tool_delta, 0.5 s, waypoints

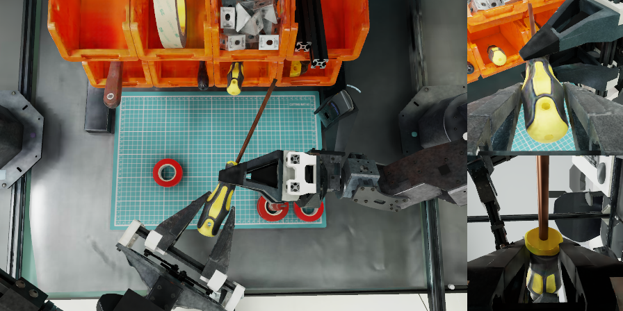R 5 407 39, -100 2 7, 2 100 -1, 20. L -16 408 -3, 50 17 85, 86 1 -51, 31. Camera 678, 2 99 16, 100 -2 0

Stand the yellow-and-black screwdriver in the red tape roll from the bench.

R500501499500499499480 L502500500499500501519
